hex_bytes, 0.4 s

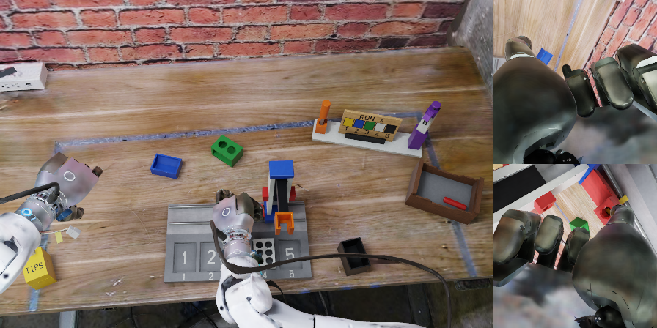R -20 1033 463, 17 88 45, 18 42 -89, 57, tips -6 -128 249, -4 -198 250, 12 -136 156, 36 -137 149, 50 -146 133. L -330 865 430, -29 91 30, 25 -23 94, 59, tips -47 137 231, -46 207 228, -16 150 130, 6 152 125, 21 164 111. Camera 1134, 0 87 50, 100 0 0

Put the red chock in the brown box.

7D183495C8008008006668008008008008008008008008008008008008008008008008008008008008005FB800800800800800800800800800800800800800800800
